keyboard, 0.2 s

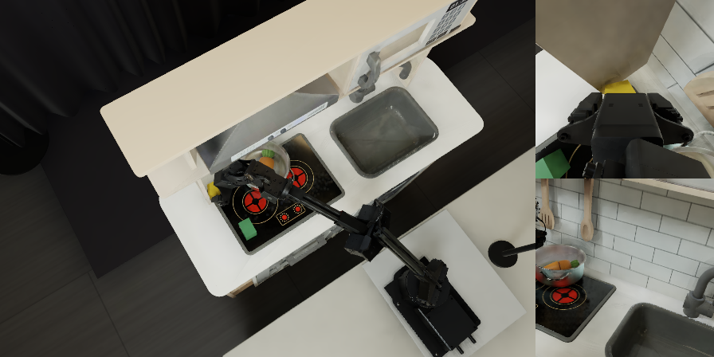R -107 917 276, -51 86 4, 7 0 100, 50. Camera 953, 1 95 31, 100 -1 0

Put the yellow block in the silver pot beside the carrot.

> x4
